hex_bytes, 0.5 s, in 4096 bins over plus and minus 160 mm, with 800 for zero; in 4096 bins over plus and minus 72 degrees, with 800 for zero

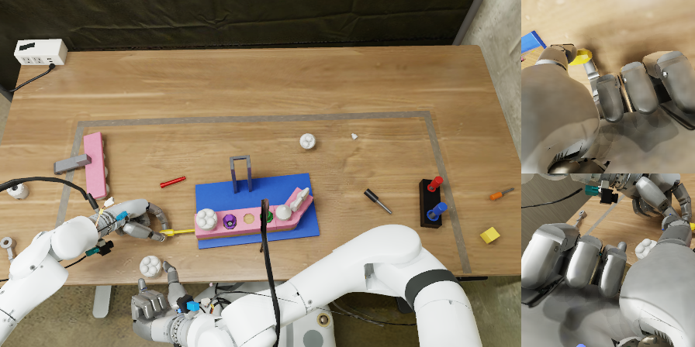R -234 910 182, -45 6 89, 79 -44 43, 58, tips -70 -130 229, -67 -201 230, -31 -146 129, -10 -149 126, 9 -156 117. L -237 1012 304, 55 76 -35, -17 51 84, 12, tips -46 154 214, -47 177 217, -20 149 122, 1 151 118, 20 157 110. Camera 1036, 0 91 42, 100 0 0

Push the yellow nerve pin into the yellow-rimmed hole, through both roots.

8008008008008008005CB8008008008008008008008008008008008008008008007C87FB81E800800800FFF800800800800800800800800800800800800800800800
